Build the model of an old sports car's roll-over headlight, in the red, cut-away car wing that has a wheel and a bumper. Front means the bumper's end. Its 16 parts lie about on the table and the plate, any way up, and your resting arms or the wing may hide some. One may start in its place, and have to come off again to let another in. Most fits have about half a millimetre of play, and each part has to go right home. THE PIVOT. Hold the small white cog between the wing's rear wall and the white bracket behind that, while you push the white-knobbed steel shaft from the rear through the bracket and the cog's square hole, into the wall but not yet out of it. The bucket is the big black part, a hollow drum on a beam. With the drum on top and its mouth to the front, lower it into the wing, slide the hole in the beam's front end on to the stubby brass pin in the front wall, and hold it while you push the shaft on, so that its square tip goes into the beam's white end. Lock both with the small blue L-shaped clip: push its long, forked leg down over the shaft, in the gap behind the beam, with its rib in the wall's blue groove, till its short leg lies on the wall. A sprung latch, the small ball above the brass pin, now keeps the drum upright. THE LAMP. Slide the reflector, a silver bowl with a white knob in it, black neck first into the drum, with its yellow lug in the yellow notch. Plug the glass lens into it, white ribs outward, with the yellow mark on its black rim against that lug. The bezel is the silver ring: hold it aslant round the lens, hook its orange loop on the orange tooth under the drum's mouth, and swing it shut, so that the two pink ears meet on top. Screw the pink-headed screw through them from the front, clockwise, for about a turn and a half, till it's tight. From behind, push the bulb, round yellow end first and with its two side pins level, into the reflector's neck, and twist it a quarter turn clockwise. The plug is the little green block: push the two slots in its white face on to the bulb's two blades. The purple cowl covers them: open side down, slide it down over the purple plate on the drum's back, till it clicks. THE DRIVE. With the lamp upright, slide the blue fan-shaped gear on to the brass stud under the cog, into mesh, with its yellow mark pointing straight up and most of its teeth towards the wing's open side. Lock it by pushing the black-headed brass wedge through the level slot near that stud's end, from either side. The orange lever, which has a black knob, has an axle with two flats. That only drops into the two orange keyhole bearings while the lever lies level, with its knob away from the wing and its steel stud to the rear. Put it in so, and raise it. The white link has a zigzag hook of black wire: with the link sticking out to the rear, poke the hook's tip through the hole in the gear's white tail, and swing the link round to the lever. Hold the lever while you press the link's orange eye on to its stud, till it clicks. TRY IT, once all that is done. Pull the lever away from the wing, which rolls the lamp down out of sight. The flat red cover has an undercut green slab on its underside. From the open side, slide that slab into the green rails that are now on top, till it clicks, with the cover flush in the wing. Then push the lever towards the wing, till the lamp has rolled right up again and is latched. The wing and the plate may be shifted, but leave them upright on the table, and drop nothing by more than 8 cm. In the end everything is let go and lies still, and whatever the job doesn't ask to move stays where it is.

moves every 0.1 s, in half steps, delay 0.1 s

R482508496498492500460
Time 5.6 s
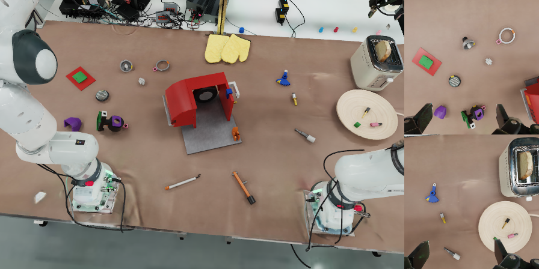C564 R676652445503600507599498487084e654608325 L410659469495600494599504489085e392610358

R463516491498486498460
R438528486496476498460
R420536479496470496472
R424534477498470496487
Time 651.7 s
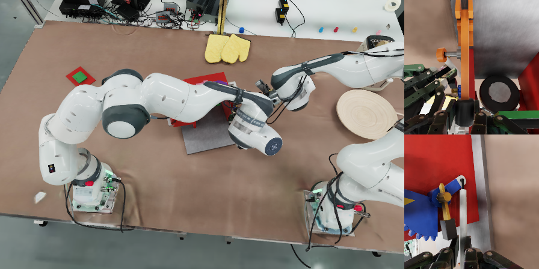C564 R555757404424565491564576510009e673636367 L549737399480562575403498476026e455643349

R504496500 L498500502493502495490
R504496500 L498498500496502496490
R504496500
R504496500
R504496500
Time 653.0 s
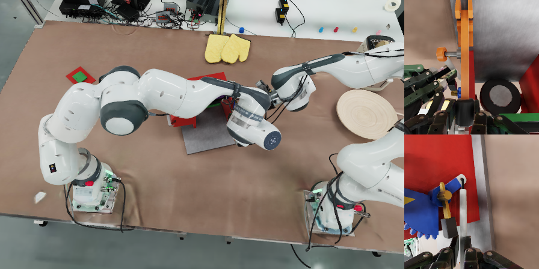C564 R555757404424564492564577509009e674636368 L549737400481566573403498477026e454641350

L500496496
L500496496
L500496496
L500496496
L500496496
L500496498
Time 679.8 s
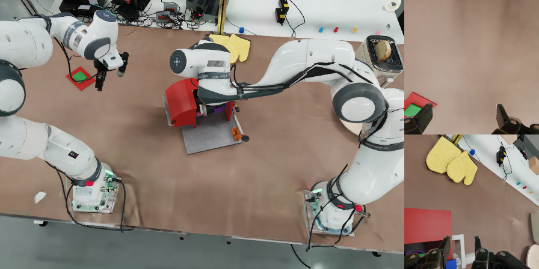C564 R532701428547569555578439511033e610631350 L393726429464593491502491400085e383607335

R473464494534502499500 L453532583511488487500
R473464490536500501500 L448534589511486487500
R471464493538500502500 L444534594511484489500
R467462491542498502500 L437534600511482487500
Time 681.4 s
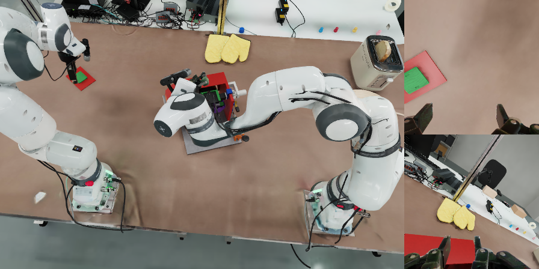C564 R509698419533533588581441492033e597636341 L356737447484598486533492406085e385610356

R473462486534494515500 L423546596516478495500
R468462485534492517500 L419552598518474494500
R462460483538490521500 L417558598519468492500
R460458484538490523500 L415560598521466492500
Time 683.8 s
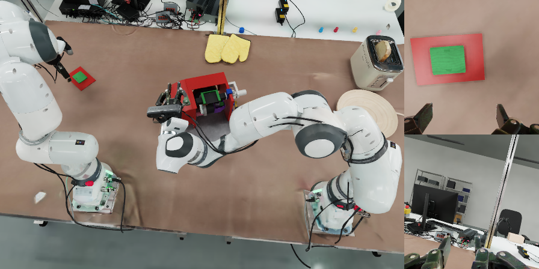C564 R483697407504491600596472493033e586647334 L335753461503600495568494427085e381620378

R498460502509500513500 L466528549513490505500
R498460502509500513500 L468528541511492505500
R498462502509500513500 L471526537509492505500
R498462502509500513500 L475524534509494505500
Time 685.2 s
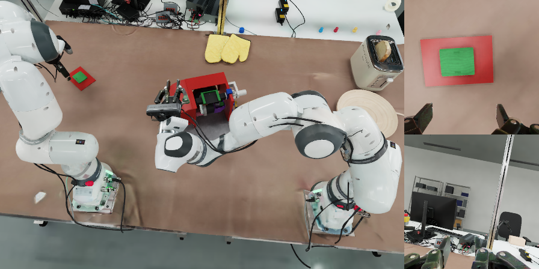C564 R483693408505488599597477493033e586647334 L333755464501600498570498428085e381622380

R502494500 L484516522506494501500
R502494500 L484514520504494502500
R502494500 L484514520504494502500
R502494500 L486514519504496502500
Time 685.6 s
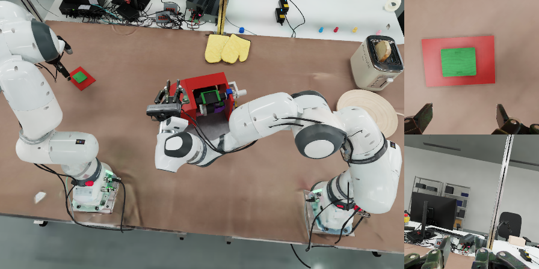C564 R483692408505488599597477492033e586647334 L333755465501600498570498429085e381622381

R502494500 L486514519504496502500
R502494500 L488514517504496502500
R500494498 L486514517504496502500
R500496498 L486514517504496502500
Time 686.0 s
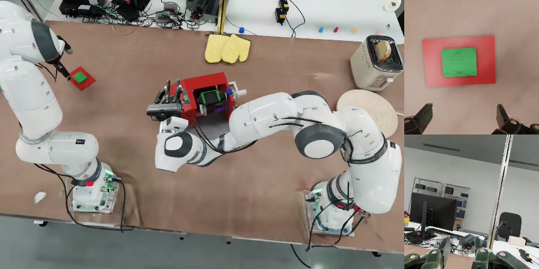C564 R483692408505487599597477492033e586647334 L333755465501600498570498429085e381622381

L486514517504496502500
L486514517504496502500
L486514517504496502500
L487512515504496504500
L491510513
L497506508
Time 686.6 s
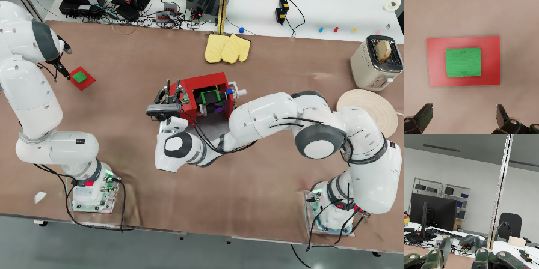C564 R483692407505487599597477492033e586647334 L331756466501600500571499430085e380623382

L498502504
L500498504
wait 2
L509506511
L518514520502498498500
L529530535500496498500
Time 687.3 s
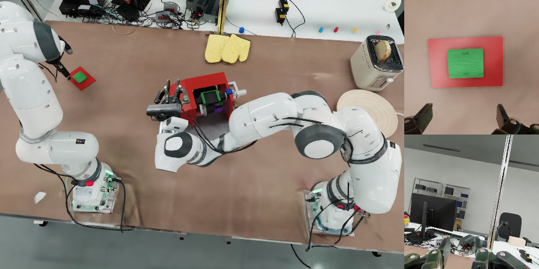C564 R483692407505487599597477492033e586647334 L331757467500600500571500430085e381624383

L536544547500496498500
L537554553500494498500
L535556551
L522544538
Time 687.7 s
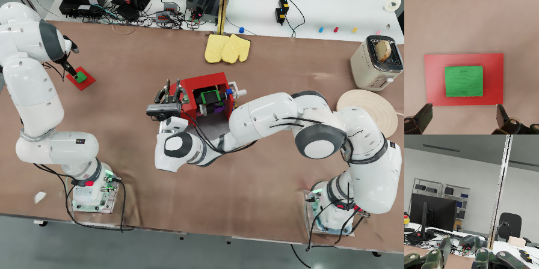C564 R483692407505487599597478492033e586647334 L338763473502600500572499431085e381627387

L513538529
L508532521
L505522516
L503520512
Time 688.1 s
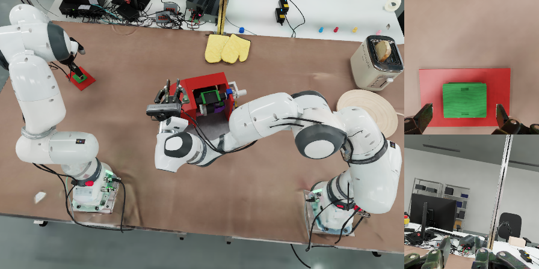C564 R483692407505487599597478492033e586647334 L341769477502600500573498431085e382632393

L503520508
L501518506
L500518504
L500518504
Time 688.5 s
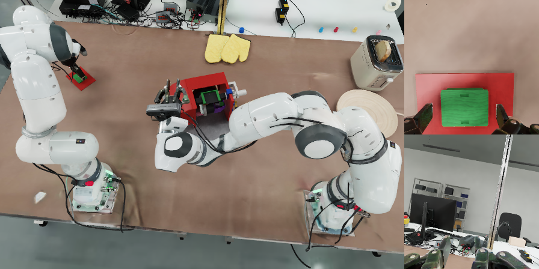C564 R483692407505487599597478492033e586647334 L341773478502600500573498431085e382634395

L500518504
L500516504
L498510504
L498504504
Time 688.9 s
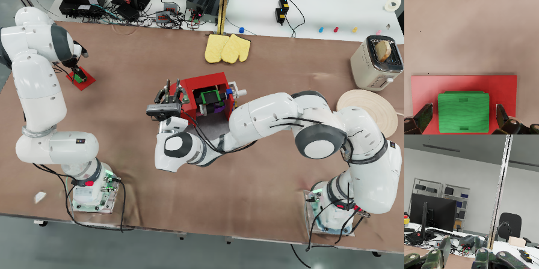C564 R483692407505487599597478492033e586647334 L342775478502600500573498432085e382636396

hold
L498498502
hold
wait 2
L500498500500500500460
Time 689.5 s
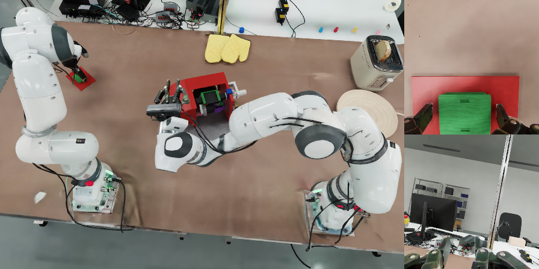C564 R483692407505487599597477492033e586647334 L341776479502600500573498432085e382636396

L500498500500500500460
L500480500500500500460
L502464498500500498460
L503436494498500498460
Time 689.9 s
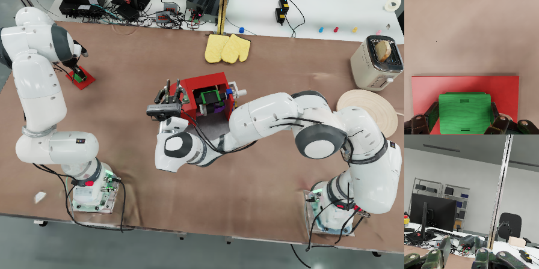C564 R483692407505487599597477492033e586646334 L341775480502600501573499432068e381636396

L503406492498500498460
L503390488
L502382482
L504410476
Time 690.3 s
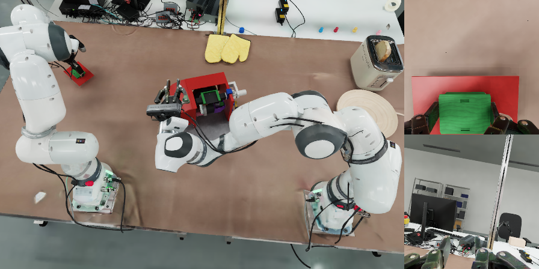C564 R483692407505487599597477492033e586646334 L341767482503600503573499432068e381633393

L504442474494502503490
L505470471494502503490
L503486470492502505490
L503490468492502505490
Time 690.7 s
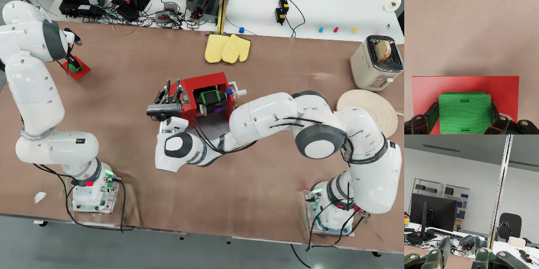C564 R483692407505487599597477492033e586646334 L341759483504600504574499432068e381629390

L503488470492502505490
L501486472492502505490
L501486472494500505490
L500486474494500505490
L500484474494502505490
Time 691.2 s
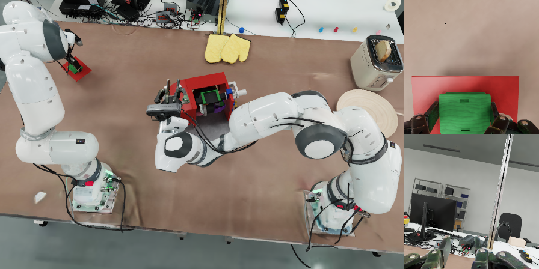C564 R483692407505487599597477492033e586646334 L341760482504600503574499432068e382629390

L500484474494502505490
L500484474494502505490
L500484474494502505490
L500484474494502505490
L500484474494502505490
L502484476494502503490
L506484479
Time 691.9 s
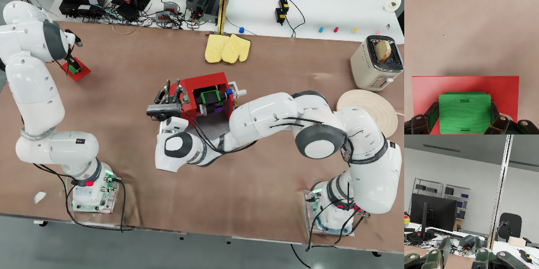C564 R483692407505487599597477492033e586646334 L341759481502600502573499432068e382629389

L505488487
L503492492
L501496494
L501498494
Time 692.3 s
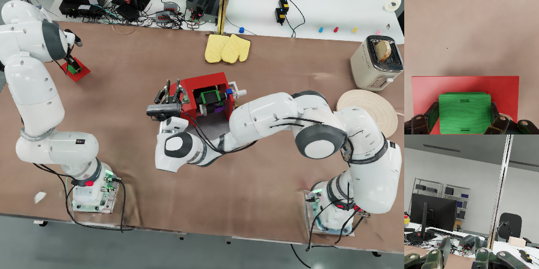C564 R483692407505487599597477492033e586646334 L341758479502600501573499432068e382628388

L502498496
L502498496
L502496496
L502496496
L502496496
L502496496
L502496496
L502496496
L500498498
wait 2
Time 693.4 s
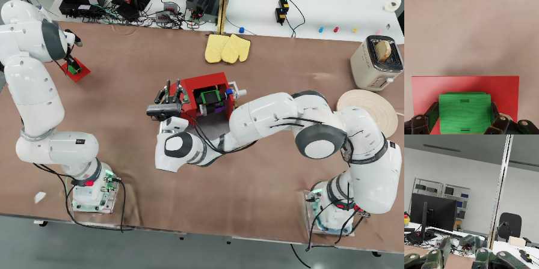C564 R483692407505487599597477492033e586646334 L341758479503600500573498432068e382627388

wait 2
L518492494497498494490
L537484489495496486490
L560470480494494478490
L578460479493494472490
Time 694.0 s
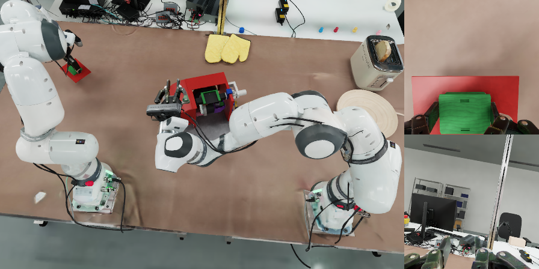C564 R483692407505487599597477492033e586646334 L343757477505600497573495432068e382627387

L581460484495492472490
L587460482495492468490
L591460482495490464490
L592462479494490462490
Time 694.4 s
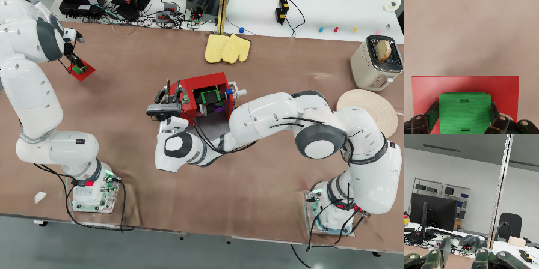C564 R483692407505487599597477492033e586646334 L354751472516598492573482435068e383624383

L592460479494488462490
L593458481494488462490
L595456481494488462490
L572466491497490470490
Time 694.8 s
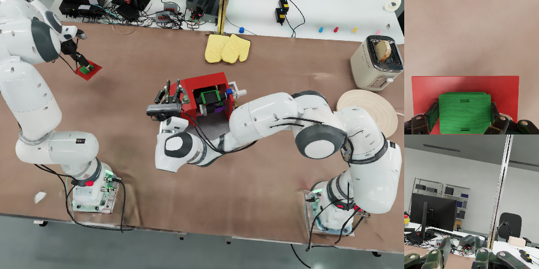C564 R483692407505487599597477492033e586646334 L367745467532594487572467439068e382621380

L572466491497490470490
L577464491497490468490
L589458486495488464490
L570466494497490472490
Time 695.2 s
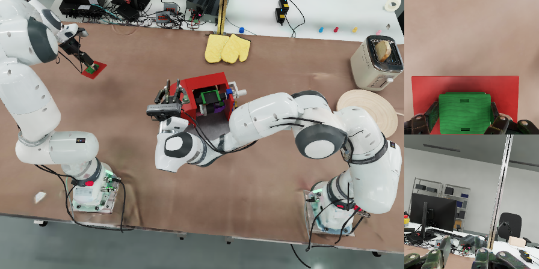C564 R483692407505487599597477492033e586646334 L377740464544588483569455443068e382620378

L570464494497488472490
L576460493497488470490
L587454488497486464490
L568464496499488472490
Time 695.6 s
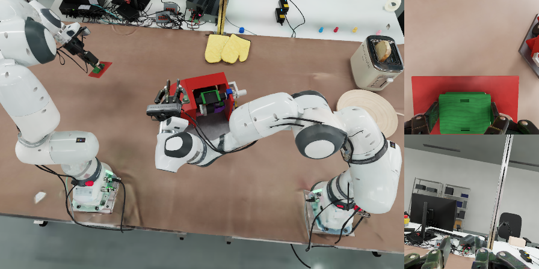C564 R483692407505487599597477492033e586646334 L387736460555581481564444447068e382619376

L570462494497488472490
L576458493497488468490
L587452490495486464490
L566462498497488472490
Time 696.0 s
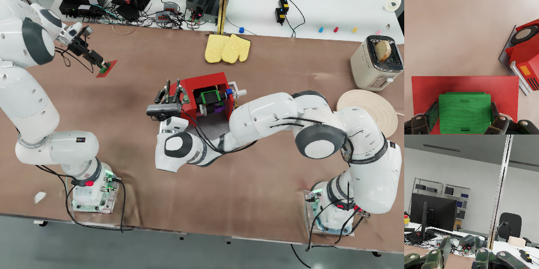C564 R483692407505487599597477492033e586646334 L397731456565573479558434452068e382617373

L568462498497488472490
L572456495497486468490
L584450492495486464490
L564460498497488472490
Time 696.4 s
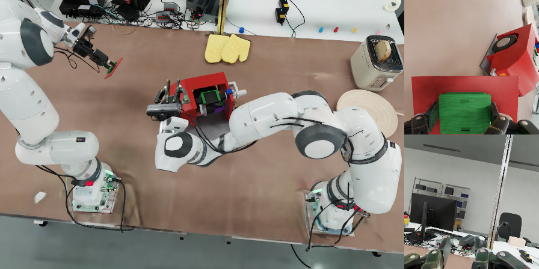C564 R483692407505487599597477492033e586646334 L408726453574563478551425457068e383616372

L566458498497486472490
L572454497495484470490
L582448494495484464490
L562458500497486472490
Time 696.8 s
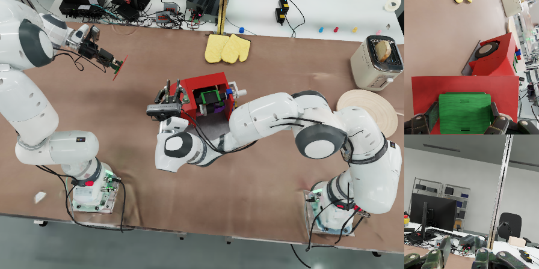C564 R483692407505487599597477492033e586646334 L419720448583550478540417463068e383615370

L564458498497486472490
L568454500495484470490
L580446495493484467490
L560458500496486474490
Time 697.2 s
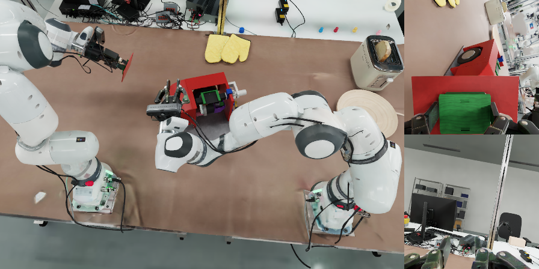C564 R483692407505487599597477492033e586646334 L428716445589540478532411467068e384615368

L562456500495486472490
L566452502495484470490
L578446499493482467490
L560458502496484474490
